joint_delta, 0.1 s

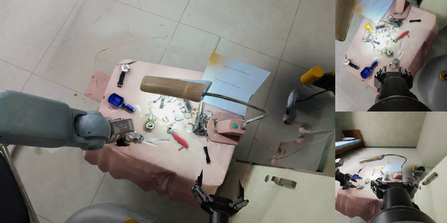R joints -78 37 16 138 62 -29 43, 427 -200 234, 82 14 -55, 15 -99 -2, 104. L joints -42 -62 112 -100 -101 29 -15, 458 129 52, 22 -10 -97, -83 -54 -13, 51. Camera 357 -67 949, 25 10 -96, 38 -93 0

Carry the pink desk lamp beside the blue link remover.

L482487511496498485510501
